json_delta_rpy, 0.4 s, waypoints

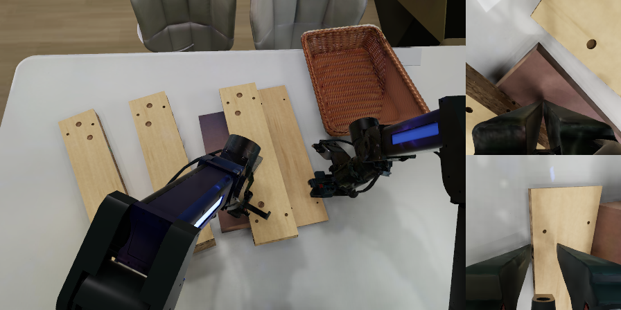R 357 -234 18, -1 44 -90, 1 90 44, 28. L 369 -29 68, 10 -11 -99, 68 73 -1, 0. Camera 173 13 800, 38 -8 -92, -21 -98 0

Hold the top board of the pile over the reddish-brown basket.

{"right": {"position": {"x": 0.3, "y": 13.1, "z": 11.1}, "rotation": {"roll": 0.0, "pitch": 0.1, "yaw": 0.1}, "grip": 0.32}, "left": {"position": {"x": -3.5, "y": 4.1, "z": -15.0}, "rotation": {"roll": 0.9, "pitch": 0.9, "yaw": 0.7}}}
